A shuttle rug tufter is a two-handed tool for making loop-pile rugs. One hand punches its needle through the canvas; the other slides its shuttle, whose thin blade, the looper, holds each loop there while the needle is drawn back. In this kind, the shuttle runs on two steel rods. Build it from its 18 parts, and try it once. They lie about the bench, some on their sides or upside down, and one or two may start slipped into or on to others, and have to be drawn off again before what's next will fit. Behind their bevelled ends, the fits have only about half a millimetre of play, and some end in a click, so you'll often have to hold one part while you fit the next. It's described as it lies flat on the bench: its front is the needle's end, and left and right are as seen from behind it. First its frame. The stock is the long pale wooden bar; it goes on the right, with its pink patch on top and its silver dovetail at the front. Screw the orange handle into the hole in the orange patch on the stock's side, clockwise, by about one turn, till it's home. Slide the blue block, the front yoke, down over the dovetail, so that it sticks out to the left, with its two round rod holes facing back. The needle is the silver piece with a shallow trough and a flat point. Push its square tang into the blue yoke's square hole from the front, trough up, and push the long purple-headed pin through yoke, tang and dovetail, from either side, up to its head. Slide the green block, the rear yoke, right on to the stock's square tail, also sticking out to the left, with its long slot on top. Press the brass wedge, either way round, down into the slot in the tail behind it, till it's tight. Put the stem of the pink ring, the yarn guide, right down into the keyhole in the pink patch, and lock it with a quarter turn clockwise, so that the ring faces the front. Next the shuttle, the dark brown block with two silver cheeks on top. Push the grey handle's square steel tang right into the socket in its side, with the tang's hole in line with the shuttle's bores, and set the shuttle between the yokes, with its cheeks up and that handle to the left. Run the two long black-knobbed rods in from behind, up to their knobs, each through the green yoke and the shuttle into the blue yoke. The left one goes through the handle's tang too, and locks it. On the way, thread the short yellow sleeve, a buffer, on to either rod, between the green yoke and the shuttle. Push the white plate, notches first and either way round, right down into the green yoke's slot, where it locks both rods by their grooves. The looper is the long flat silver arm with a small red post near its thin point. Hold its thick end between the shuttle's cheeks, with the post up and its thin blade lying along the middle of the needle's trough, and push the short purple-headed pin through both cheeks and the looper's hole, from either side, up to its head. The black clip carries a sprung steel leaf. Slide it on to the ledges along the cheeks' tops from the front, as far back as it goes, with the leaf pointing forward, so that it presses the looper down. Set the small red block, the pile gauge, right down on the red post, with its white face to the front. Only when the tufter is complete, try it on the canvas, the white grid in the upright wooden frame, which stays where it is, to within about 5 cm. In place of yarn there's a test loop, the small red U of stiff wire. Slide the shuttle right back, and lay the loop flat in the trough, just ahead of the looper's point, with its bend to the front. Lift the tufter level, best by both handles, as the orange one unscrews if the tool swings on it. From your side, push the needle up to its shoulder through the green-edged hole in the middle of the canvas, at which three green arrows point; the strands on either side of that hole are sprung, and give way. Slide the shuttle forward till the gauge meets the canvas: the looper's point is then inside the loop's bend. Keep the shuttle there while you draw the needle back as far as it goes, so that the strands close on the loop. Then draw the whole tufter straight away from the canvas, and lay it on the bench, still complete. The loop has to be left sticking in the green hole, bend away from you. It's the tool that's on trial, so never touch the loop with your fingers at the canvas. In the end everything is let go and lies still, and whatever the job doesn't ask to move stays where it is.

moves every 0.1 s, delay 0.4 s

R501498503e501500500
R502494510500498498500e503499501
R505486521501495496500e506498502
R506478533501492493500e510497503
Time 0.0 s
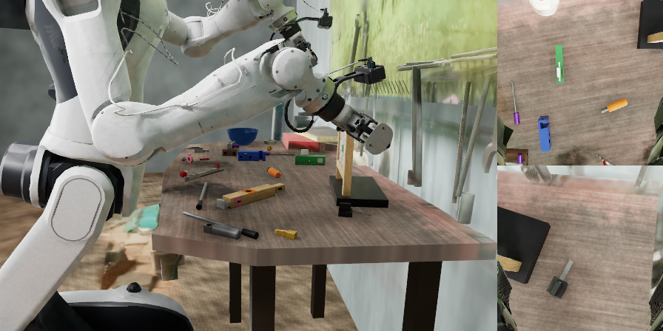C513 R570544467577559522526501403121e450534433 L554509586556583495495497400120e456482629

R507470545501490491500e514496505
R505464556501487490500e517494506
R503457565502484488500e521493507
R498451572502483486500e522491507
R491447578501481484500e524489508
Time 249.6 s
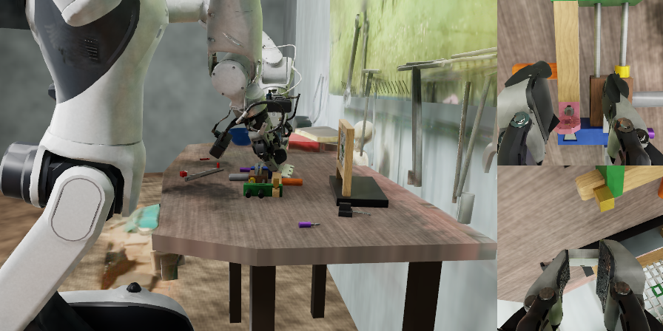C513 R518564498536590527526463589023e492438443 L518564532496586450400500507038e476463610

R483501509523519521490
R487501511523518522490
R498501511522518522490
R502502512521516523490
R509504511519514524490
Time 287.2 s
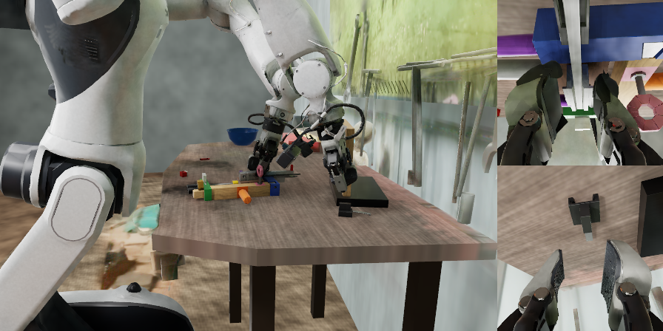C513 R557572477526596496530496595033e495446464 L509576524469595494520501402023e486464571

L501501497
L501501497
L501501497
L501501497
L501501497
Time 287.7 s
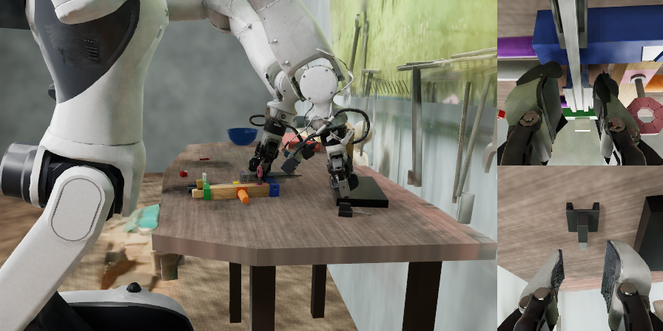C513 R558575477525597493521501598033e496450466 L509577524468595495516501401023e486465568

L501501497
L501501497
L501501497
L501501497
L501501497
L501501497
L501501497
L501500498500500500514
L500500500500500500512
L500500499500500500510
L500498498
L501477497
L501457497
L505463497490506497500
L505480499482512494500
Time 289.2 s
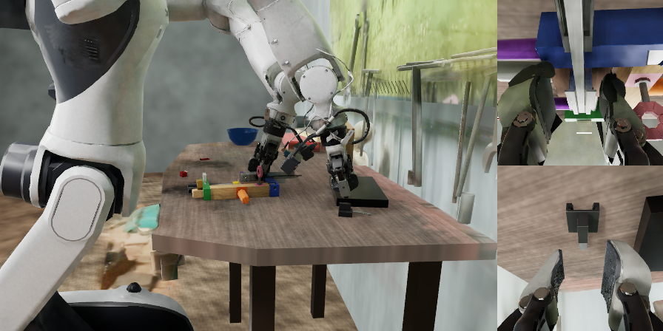C513 R558575477525596493521501598033e496450466 L509578525468595496516502401034e486465569

L502489503479515493500
L502488502478516491500
L503489502477517489500
L502490502476517488500
L502491503476517486500
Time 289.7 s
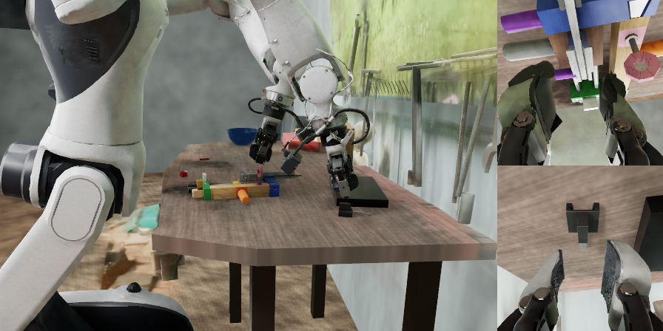C513 R558575477525596493521501598033e496450466 L509567525472595486504486401034e485456578

L502493505477516484500
L502495505478516483500
L501497506479515482500
L502497506480514480495
L501497506480513479495
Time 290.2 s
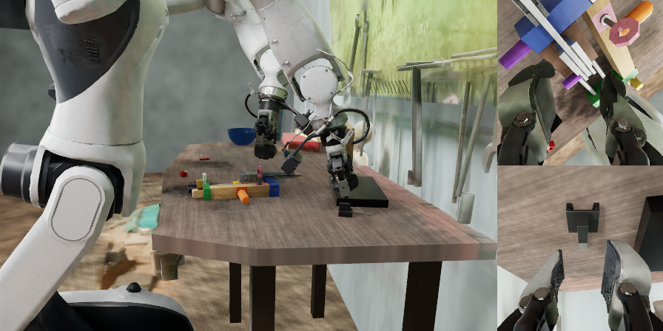C513 R558575477525596493521501598033e496450466 L511564527484588454467452419034e481454596

L501497505481511477500
L502499506481510476500
L501502505482509476500
L504506506483508475500
L504510506485506475500
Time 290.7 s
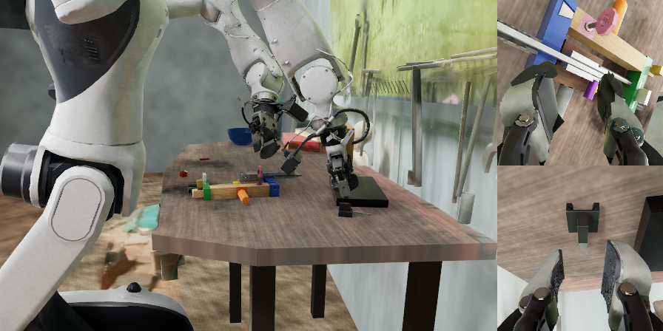C513 R558575477525596493521501598033e496450466 L512563530499569428428449453030e475459610

L505514507487503477500
L504515506490502480500
L505516505492501482500
L504512502493501487500
L503510502495501491500
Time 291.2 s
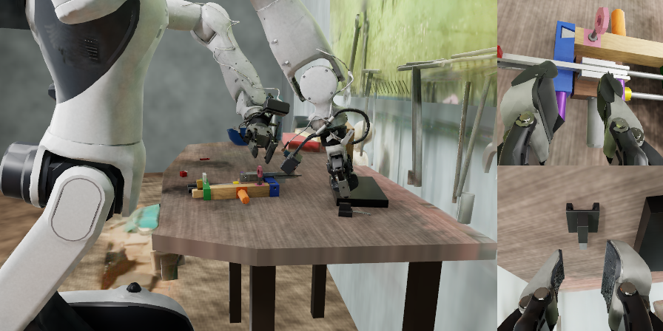C513 R558575477525597493521501598033e496450466 L513566533511542410405478478030e469474618

L505504500498500495500
L505501499
L505497499
L504497499
L504497499
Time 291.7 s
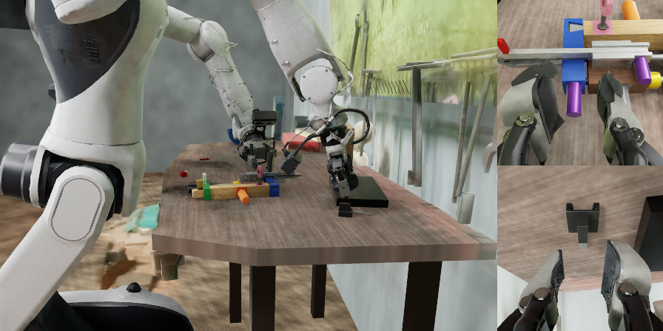C513 R558575477525597493521501598033e496450466 L513573535517527405402499482030e468487615

L504497499
L503498500
L502499500
hold
hold
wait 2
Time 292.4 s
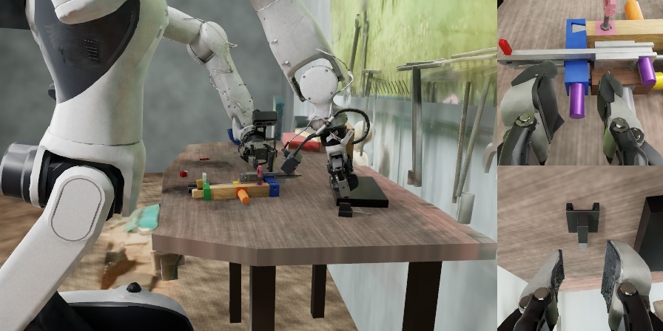C513 R558575477525597493521501598033e496450466 L514573535518527405402500482030e468487615

R500506500 L501505500
R500511500500500499500 L501510500499500499500
R500509500 L499508499
R500507500500500499491 L498509500
R501507500500500499491 L499508500
R500508500500500500494 L498509499
R501507500 L498508499
R501504500 L498506499
R501505499500500500493 L498506499500500500494
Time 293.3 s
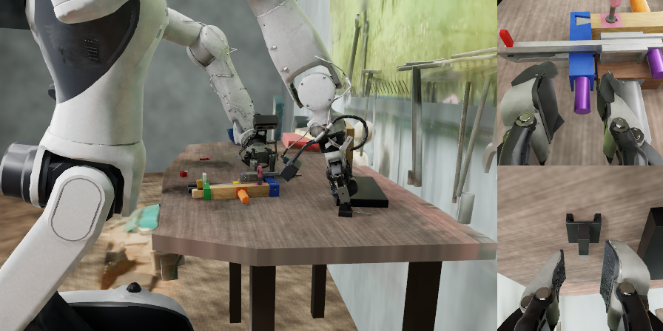C513 R558579477527596493521501598028e497453466 L515576535519526405402501481030e468490613

R502506499500500500493 L498507499500500500494
R501505499 L498506499
R500502499500500500481 L499503499500500500475
R501500499500500499482 L499501499500500500476
R501500499500500499492 L499501499500500500486
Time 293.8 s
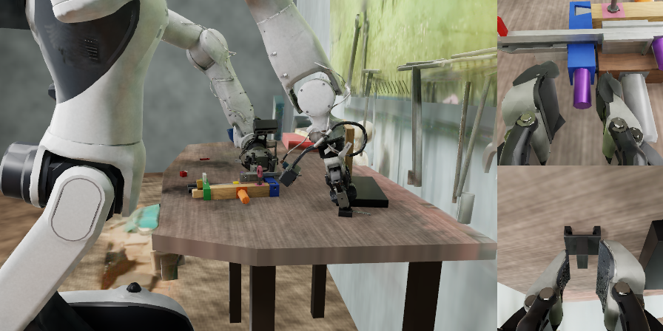C513 R558582478526596493521501598021e497456467 L515579535519526405402502481026e468493611

R500500499500500500492 L499501499500500500486
R500500499500500500492 L499501499500500500486
hold
hold
hold
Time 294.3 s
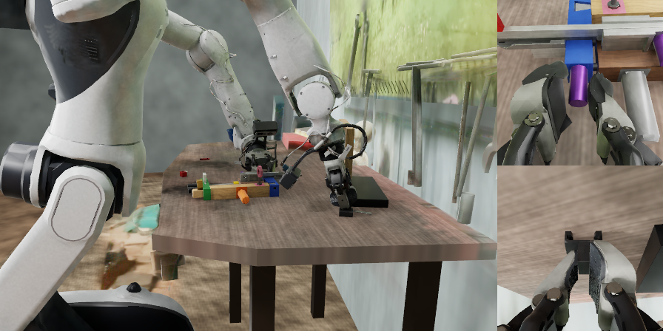C513 R558583477527596493521501598009e497456467 L515580535519526405402502481015e468494610

hold
R500489500
R500478500
R493461494500498501492
R483452489500496502492
R475454492500494502492
R470461497499492502492
R468477509499491502492
R470487520500491501492e488480501
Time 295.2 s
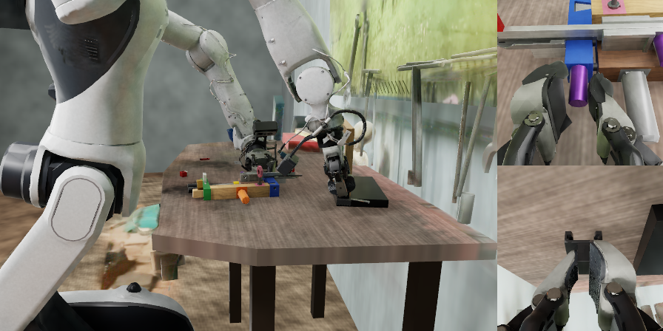C513 R555573475525597494519502598009e495447466 L515580535519526405402502481015e468494610

R473494523501492501492e492487500
R477497526501494501492
R480499530500494500492
R479500535500493500492
R487500523500495500492
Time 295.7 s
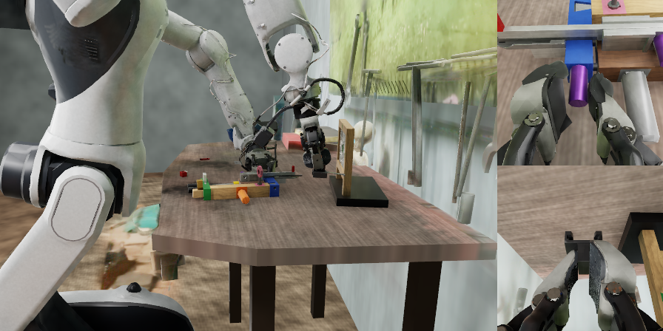C513 R540560477523597496506503600009e488430465 L515580535519526405402502481015e468494610

R489501524500496499492e502502499
R487503529500496499492e503505499
R481505539502495501492
R488503524501496500492
R489505525501496499492
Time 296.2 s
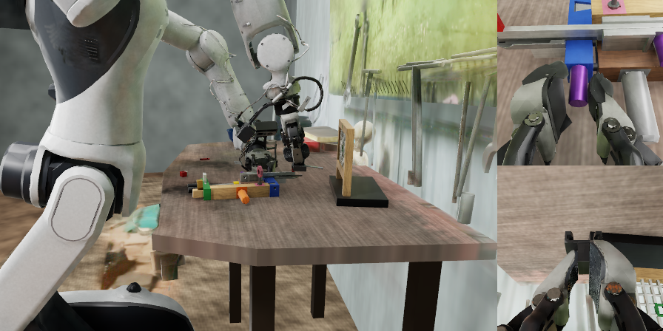C513 R532560489524597498498503600009e485428469 L515580535519526405402502481015e468494610

R487508529500496499492e506512503
R483510537501495500492e508516504
R490506526502497500492
R491506524501497500492
R490508527500496499492
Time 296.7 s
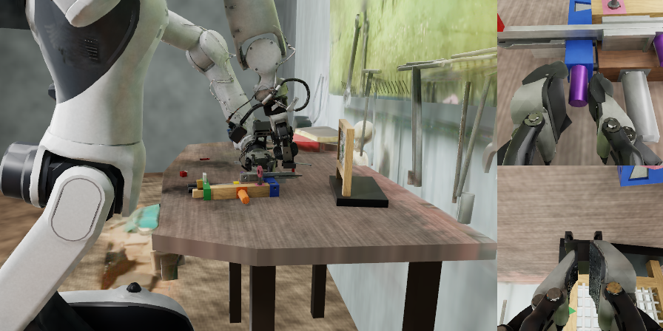C513 R526562502525597500492503600009e486431472 L515580535519526405402502481015e468494610

R488509531501496499492e508518503
R492506520e510516494
R493507517502499501492
R495507516501498500492
R495507515
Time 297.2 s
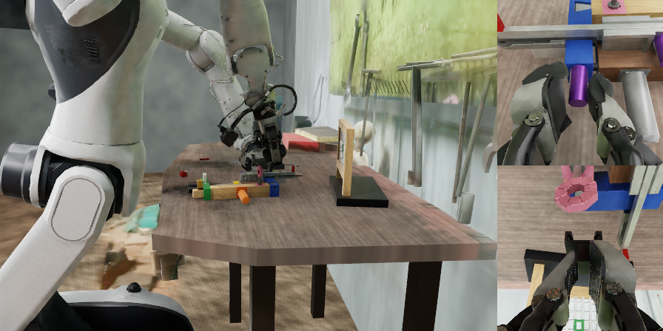C513 R521566515526596502486502599009e488436475 L515580535519526405402502481015e468494610

R495506513e507514497
R496505511500498500492e508515493
R497504509
R498504506
R499504505
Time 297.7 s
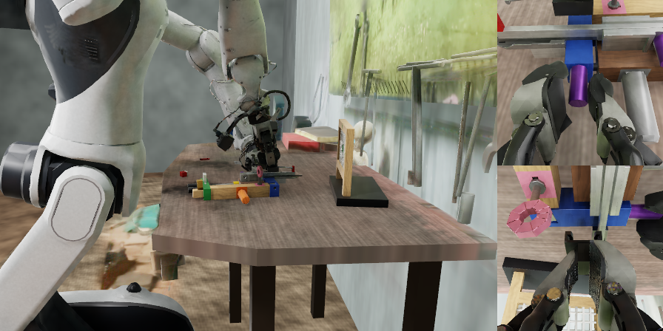C513 R518569522526596503483502599009e491442476 L515580535519526405402502481015e468494610

R498505506e505511496
R498506506e505513495
R498504506
R499501504
R500499503
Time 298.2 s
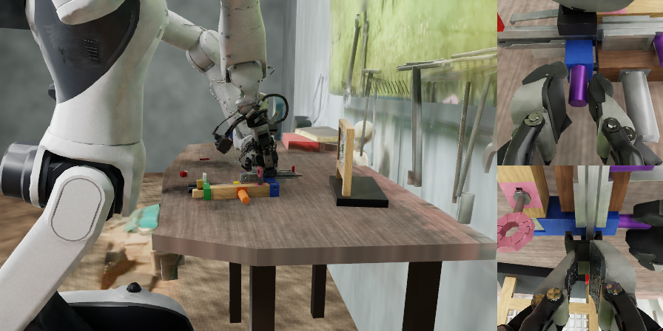C513 R517572524526596503482501598009e493447474 L515580535519526405402502481015e468494610

R500499502
R500499502
R501499502
hold
hold
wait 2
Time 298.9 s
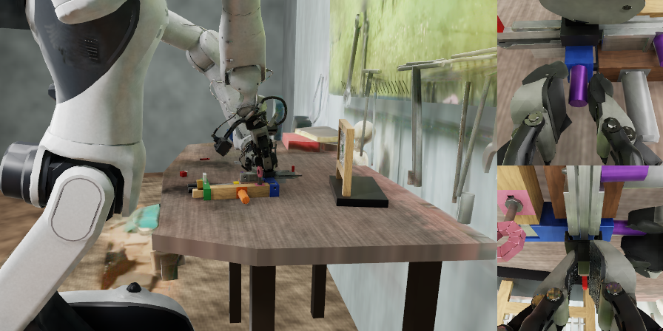C513 R516573526526596504482501598009e494450473 L515580535519526405402502481015e468494610

hold
R499500500501500501492
R498501499501500502492
R497501499500500502492
R495500499500499502492
R495500499
R495500499
R495500499
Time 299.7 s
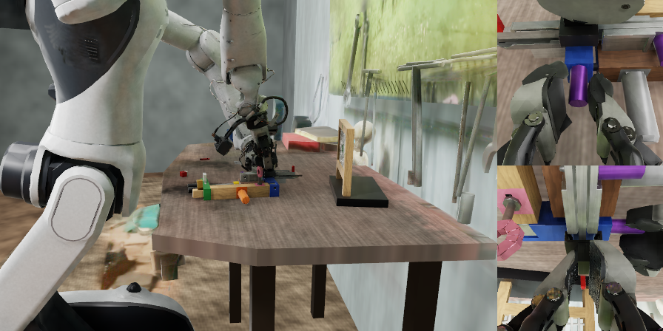C513 R516573526525597505482500598009e494450473 L515580535519526405402502481015e468494610

R496500499
R497500500
R498500500
Re502502496
Re502502496
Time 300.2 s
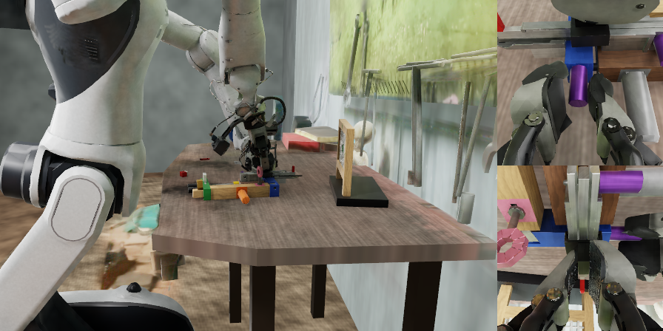C513 R514573525523597505481500598009e494449472 L515580535519526405402502481015e468494610

hold
hold
hold
hold
hold
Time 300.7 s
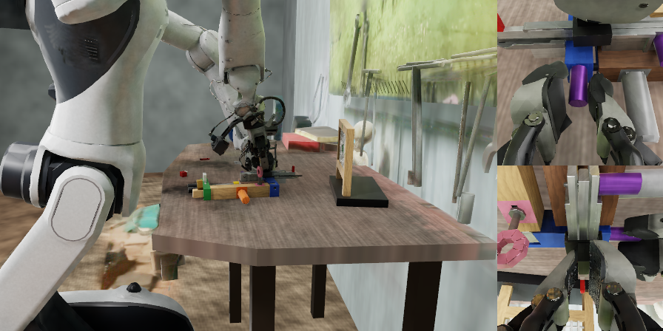C513 R514573525523597505481500598009e495450471 L515580535519526405402502481015e468494610

R495499499
R490499498
R483500497499501501492
R479500496499501502492
R477500496
R476500495500500502492
R475500495
R476500496500501502492
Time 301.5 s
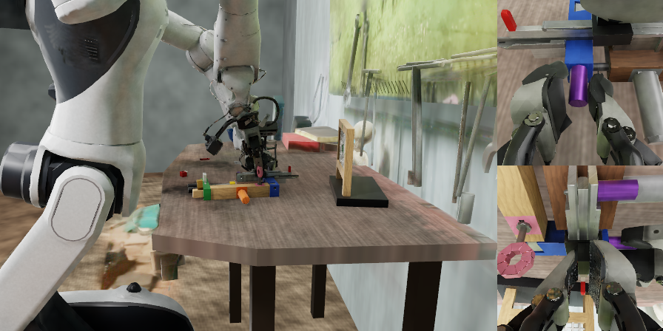C513 R509573524523597504482500598009e495450471 L515580535519526405402502481015e468494610

R485500498
R488500498
R487500498
R485500498500500502492
R490500499
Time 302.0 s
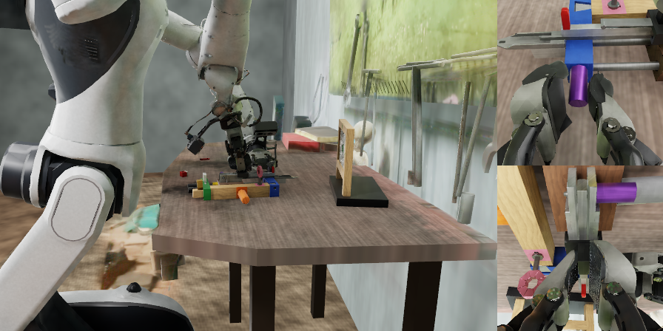C513 R498573522520598504482500598009e495449470 L515580535519526405402502481015e468494610

R489500499
R488500499
R486501499
R487501499 L501500502
R489501499 L501500502
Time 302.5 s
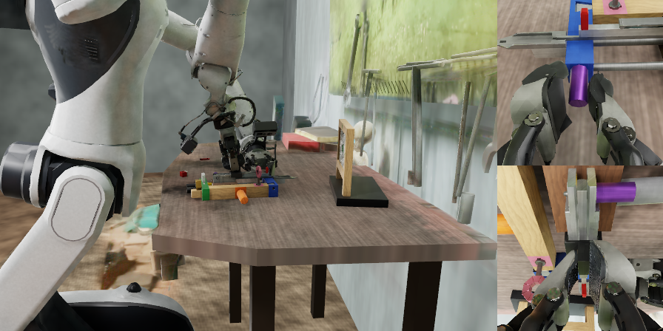C513 R494573521520598504483500599009e495449470 L514580534519525405402502481015e468494610

R491500499 L501500502
R493500500 L501500502
R495500501 L501500502
R496500501 L502500503
R497500501 L501500503
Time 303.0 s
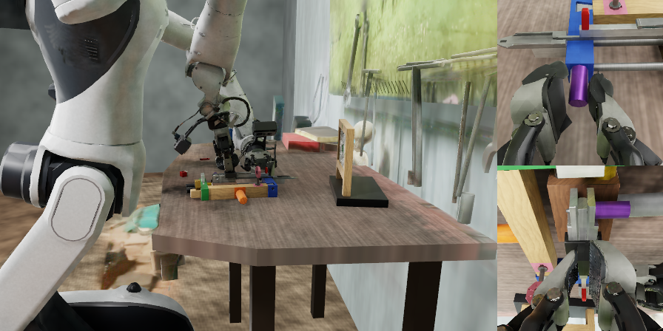C513 R490573520520598504483500599009e495449470 L514580534519525405402501481015e468494610

R498500501 L501500502
L501500502
L501500502
L501500501
hold
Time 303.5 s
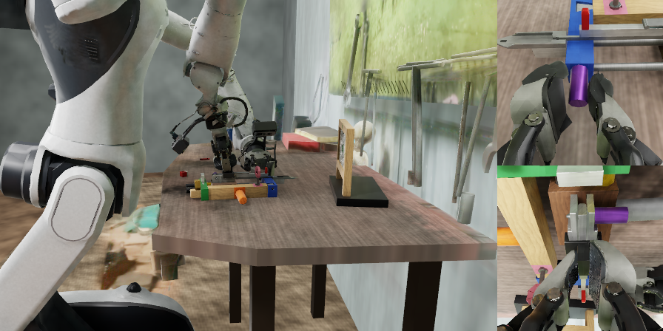C513 R489573521519598504483500599009e495449471 L514580534519526405402501481015e468494610

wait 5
R498500499
R496500499499500501492
R495501499
R495501500
R496501499
R497501499
R497501499
R497501499
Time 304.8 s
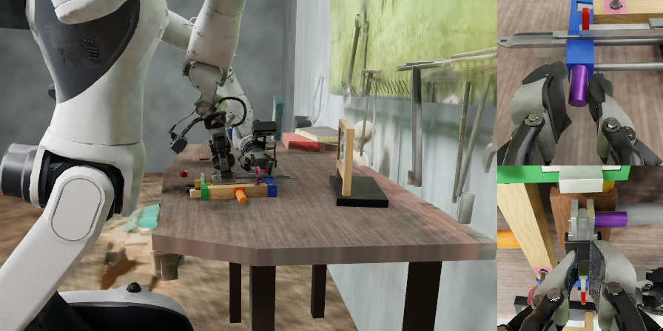C513 R488573521519598503483500599009e495449471 L514580534519526405402501481015e468494610

R497501499
R497500499
R497500499
R497501499
R497501499
R497500499
R497500499
R497501499
R497501499
R499500500500500500514 L501500500500500500514
R500500500500500500510 L500500500500500500512
R501500500500500500507 L500500500500500500510
R505500499
R505485499 L498480499
R506470499 L498460499
R498472512503510504500 L493466511505507496500
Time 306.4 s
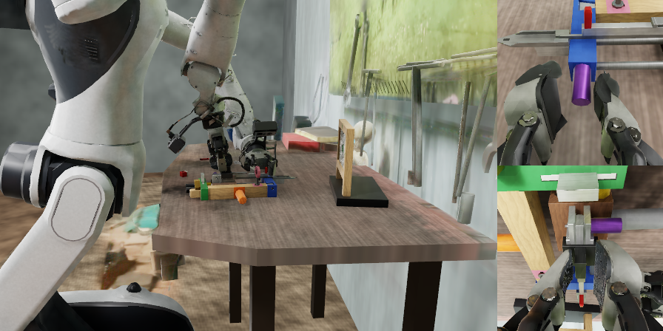C513 R486573521517598503483500598018e494449471 L514580535519526405402502481025e468493611

R488482524506520509500 L484487523511513492500
R482489532507525513506 L478500535515516490500
R480491533507526514506 L476500537516517490500
R479494535508528515512 L476500540517518489500
R478496535508528515509 L474500541518520488500
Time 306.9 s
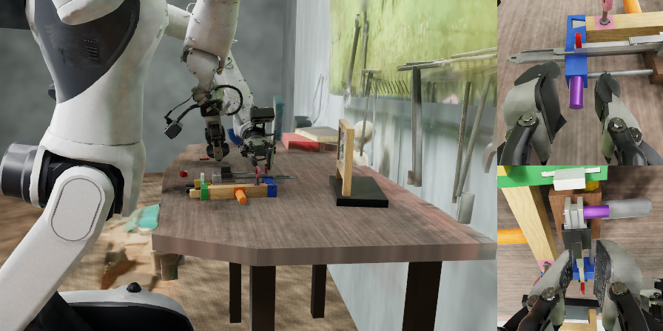C513 R482565523511599503492498600018e494445469 L511571538514532406401506488026e468482617

R478501534507528516514 L473500543519520488505
R477504533507528516509 L473499542519520489505
R479513531506527515510 L473500542518520489505
R480520528505524514506 L473500541518520488500e487469509
R483528523504520512500 L472500542519519489500e485470508
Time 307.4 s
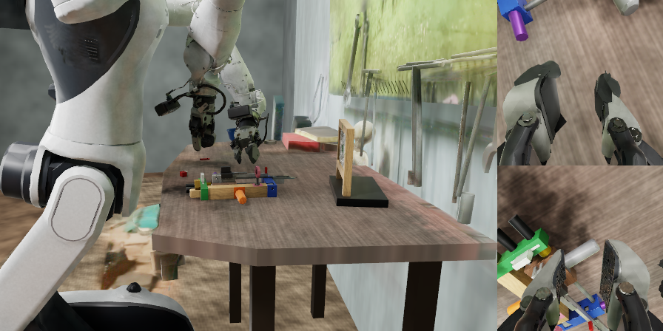C513 R468562540487598517541490591032e496452469 L497574560493560421406523526027e466466623

R484532518504517510500 L472499540518519489500
R490531511502513507500e498538500 L472500540518520489505
R494526506500509505500e497531499 L471500541518520489505
R500515502500505502500 L472500538517519490500
R505507499 L473501536517518491500
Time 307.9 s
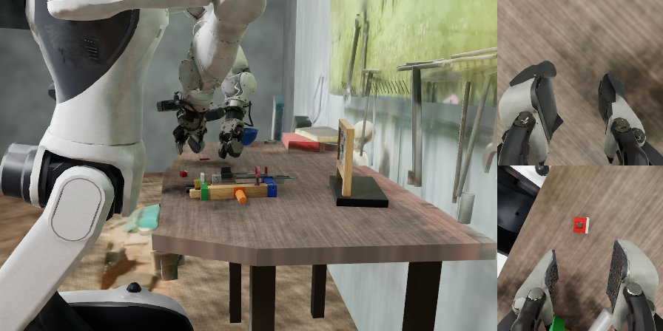C513 R456569556473589537577496564043e497468471 L483577584485587452428524565032e460450626

R507504497 L476501531514515492500
R507504497 L478500526512513494500
R507504497 L483500519509510496500e504493493
R507504497 L488500513507507497500e506495493
R505502498 L493500506504504499500
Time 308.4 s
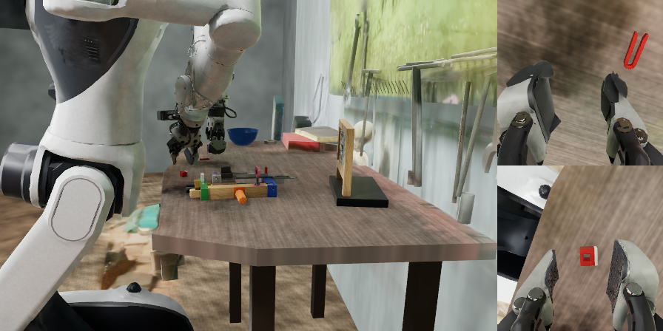C513 R452576559471586542583501556043e496479471 L471578605494599487459510591036e456440626

R504501498 L496499500
R503501499 L499499498
L499499498
L499499498
hold
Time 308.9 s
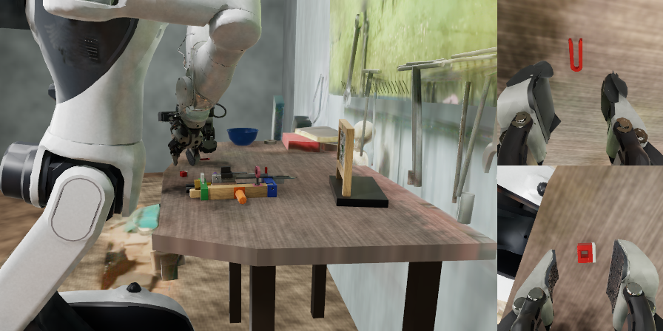C513 R453577559472587541583501555043e496479471 L465579614500600500471500596036e457437625

hold
hold
hold
R500505500500499500495 L501505499499500500496
R500510500500498500495 L501510499
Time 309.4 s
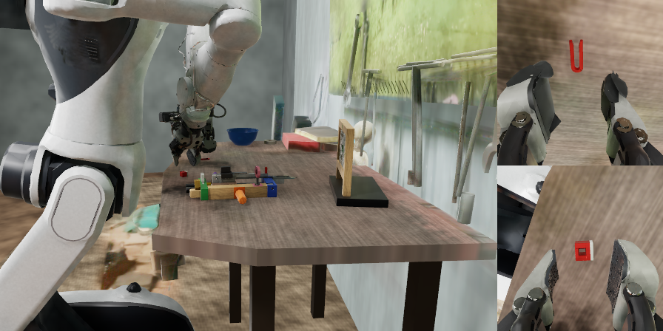C513 R454577559472587541583500555043e496479471 L465579613500600500471499596036e457437624

R499508500 L500509500
R498507500500499500493 L500508500500500500493
R498507501500499500494 L500508501500500499493
R497508501 L500509501
R498507501 L499508501
R498504500 L500505500
R498504501500499501493 L500505500500499500494
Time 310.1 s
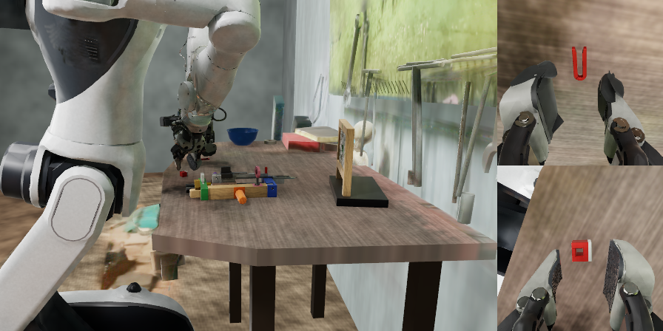C513 R454581558472587541582500557035e496481471 L465582613500600500472500596029e458440625

R498506501500499501493 L501507500500499500494
R498505501e498510498 L501506501
R498502501500500500472e499508497 L500503501500500500478
R498499502501500501473 L500502501500500500479
R499499501501500500483 L500501502500500500490
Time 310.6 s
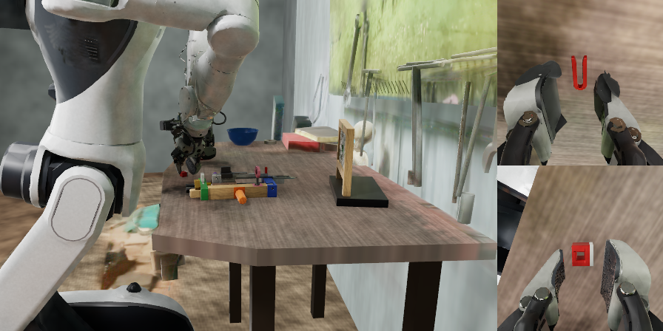C513 R454584558471587540582500557030e495483472 L465585613500600500472500596024e459443625

R500499501500501500483 L500501502500499500491
R499499501500500500483 L500501501500499500491
R498499501 L500501501500500500491
hold
L500501502
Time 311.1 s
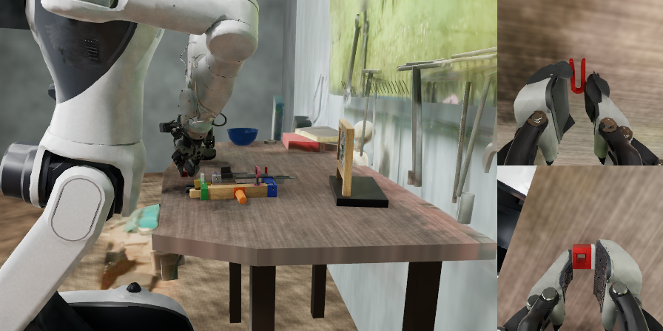C513 R454585558471587540582500558018e495485471 L465586613500600500472500596010e460443625

L500501502
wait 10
R500489500 L500490501
R500478500 L500479501
R515480494500503500490 L511482491
R528488487500506500490 L523490482501501499491
R534493483500507500490 L529494474500502498491
R521495489500504500490 L519497482
R521495488499504500490 L519497484500502499491
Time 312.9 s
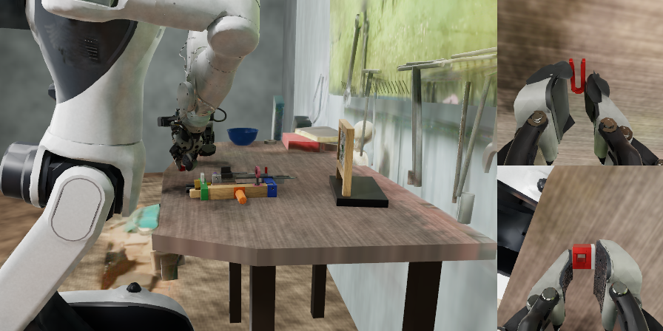C513 R453579558471587540581501558018e496482470 L466581612499600500472500596010e459440624

R525493485499505500490 L523496481
R533492483500507500490 L530495475500502498491
R522495489500505500490 L520497483
R522495489500505500490 L519497483499502499491
R525494486500505500490 L522497480
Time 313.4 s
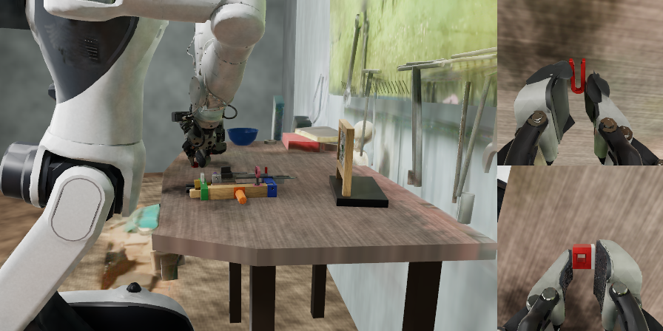C513 R465576552474587542586501551018e498478461 L476578603501600500474500597010e462438620

R533492483500506499490 L530495476500502498491
R522495488499504500490 L520497484e511499485
R522496487499505500490e499498483 L519497483e510499485
R526495484500506500490e499498479 L523497481500501499491
R532492482500507500490 L530495475500502498491
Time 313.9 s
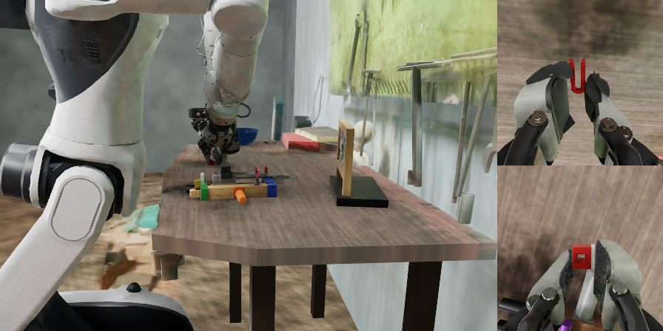C513 R478573546478587545590500543018e499474452 L488576593502600500477501597010e467438614

R522494488500504500490 L519497484
R523495489500505500490 L520497483500502499491
R527494486500506500490 L523497480500502499491
R534492483499507499490 L530495474
R524495488499505499490 L519497484
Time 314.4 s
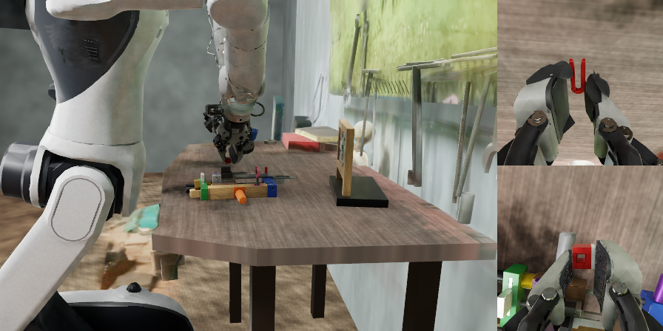C513 R489570539482587546594501535018e499471444 L499574583505600500479501598010e473439607

R523495487500504500490 L519497484500501499491
R524495486500505500490 L520497483500501499491
R528495485500506499490 L522497481
R520496488499504500490 L517498487500501499491
R517499490499504500490 L513498489
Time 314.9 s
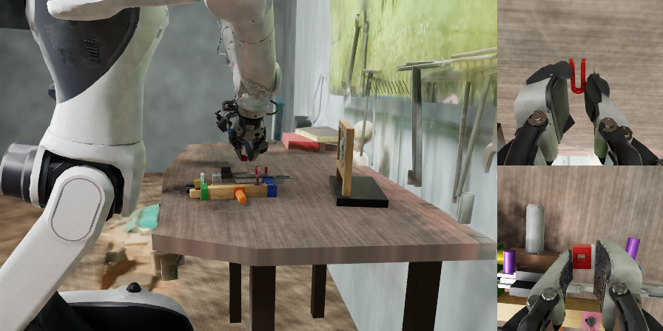C513 R500567534485587547596501528018e498469438 L510572574506600500482501598010e476440600

R515501491500504500490 L511499491
R513502491 L509499492500501499491
R511502492 L507499494
R509502493499502500490 L506499495
R507502494 L505500496
